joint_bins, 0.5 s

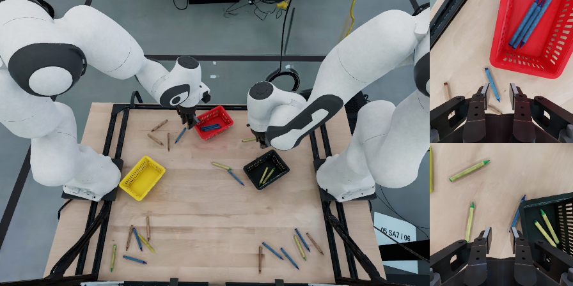R joints -4 -3 -24 -163 -7 152 94, 137 -172 99, -2 -15 -99, -92 -38 8, 27. L joints 18 9 18 -148 -8 148 -48, 230 132 89, -10 11 -99, -73 -69 0, 29. Camera -312 4 1016, 44 1 -90, 1 -100 -1

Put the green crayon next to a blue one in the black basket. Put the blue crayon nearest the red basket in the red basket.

121 159 131 138 156 154 122 82 130 146 124 117 93 156 124 87
